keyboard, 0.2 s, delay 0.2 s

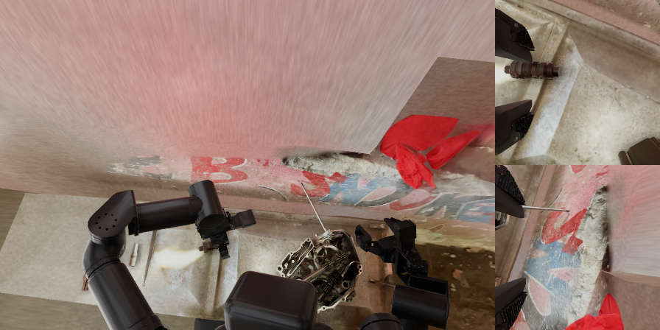R 389 1071 314, -19 59 78, 97 -2 24, 82. L -103 1210 274, 3 100 -2, 32 -3 -95, 56. Camera 1300, -1 90 43, 100 1 0

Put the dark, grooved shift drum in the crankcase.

L> a2 f1 s1 x1
